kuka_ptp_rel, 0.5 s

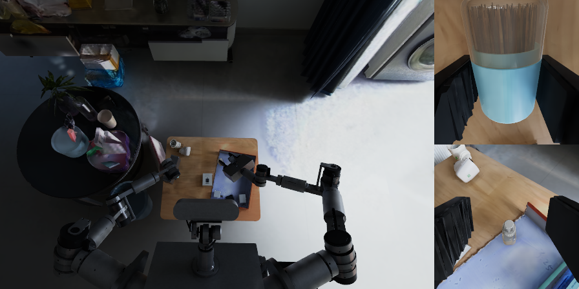R joints -4 53 18 -80 6 32 61, 485 -81 175, 57 50 -65, 64 -77 -3, 58. L joints 4 79 -39 -47 -32 70 -130, 426 208 57, 6 1 -100, 97 -25 6, 41. Camera 63 -20 1529, 35 -1 -94, 2 -100 1

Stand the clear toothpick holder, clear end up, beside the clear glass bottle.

R: PTP_REL {A1 3.51, A2 -2.34, A3 -4.69, A4 -0.48, A5 12.83, A6 -5.68, A7 -1.96}
R: GRIP(57.3)
L: PTP_REL {A1 5.10, A2 -3.75, A3 6.59, A4 -15.11, A5 10.96, A6 0.48, A7 2.98}
L: GRIP(0.0)
